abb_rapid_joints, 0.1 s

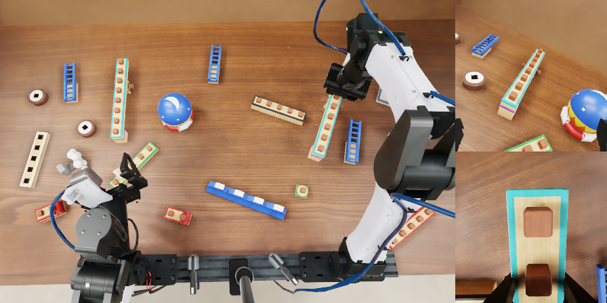R joints -3 122 100 -59 3 20, 444 -281 87, 14 -6 -99, -38 -92 1, 31. L joints -6 2 6 -18 -20 -23, 226 285 168, 94 24 -23, 31 -90 32, 92. Camera 61 29 780, 30 -1 -95, -2 -100 0
T_ROB_R: MoveAbsJ [-2.6,122.1,99.9,-59.2,2.8,19.6], vmax, fine, tool0;
T_ROB_R: g_MoveTo 31.1;
T_ROB_L: MoveAbsJ [-5.8,1.5,5.5,-18.3,-19.8,-23.0], vmax, fine, tool0;
T_ROB_L: g_MoveTo 92.4;

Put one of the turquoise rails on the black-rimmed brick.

T_ROB_R: MoveAbsJ [2.5,115.5,95.1,-60.2,3.6,24.0], vmax, fine, tool0;
T_ROB_R: g_MoveTo 0.0;
